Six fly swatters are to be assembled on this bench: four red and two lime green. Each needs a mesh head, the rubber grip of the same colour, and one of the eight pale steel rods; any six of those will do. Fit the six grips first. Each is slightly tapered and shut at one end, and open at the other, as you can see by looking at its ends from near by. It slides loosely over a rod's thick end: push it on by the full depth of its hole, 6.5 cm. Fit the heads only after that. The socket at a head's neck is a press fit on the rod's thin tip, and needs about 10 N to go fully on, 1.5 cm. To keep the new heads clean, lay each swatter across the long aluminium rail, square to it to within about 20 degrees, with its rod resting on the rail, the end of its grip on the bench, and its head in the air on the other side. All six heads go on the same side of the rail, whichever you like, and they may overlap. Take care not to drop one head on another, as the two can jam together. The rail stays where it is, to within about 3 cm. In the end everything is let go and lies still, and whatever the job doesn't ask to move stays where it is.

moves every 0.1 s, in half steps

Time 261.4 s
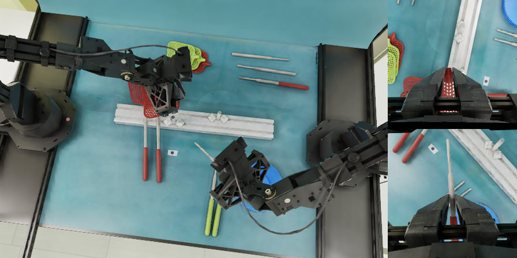C573 R523688282462583541572498570008 L497687330556583503510497401009

R523486540502470502493 L488496429505496506492
R523488540500470502493 L490492427507496505492
R523488540500470502493 L496486430504496502492
R522492538500474502493 L500484434504496502492
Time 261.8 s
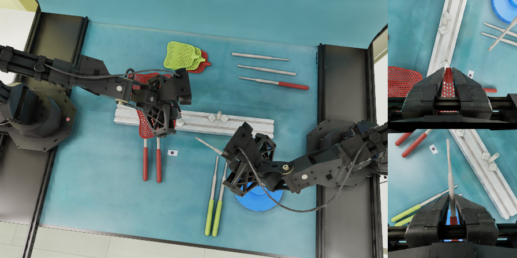C573 R527686288455583533557498582008 L494687317553585506514498401009

R517496526500482502493 L503488455
R513496525500486500493 L515492470504498500492
R509498525500486500493 L526496479
R507498527500486500493 L530498480504498502492
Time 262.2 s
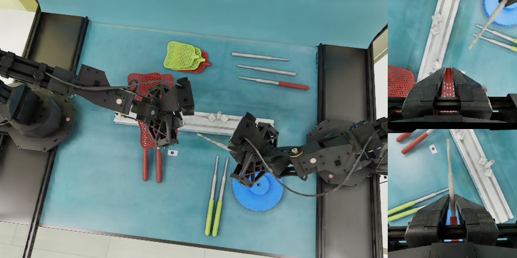C573 R529684293451583528549499587008 L496685311552585508516499401009

R505500524500490500493 L526500481
R506502519500492500493 L522500483502498500492
R506502517500492500493 L521502488
R504500516500492500493 L519502490
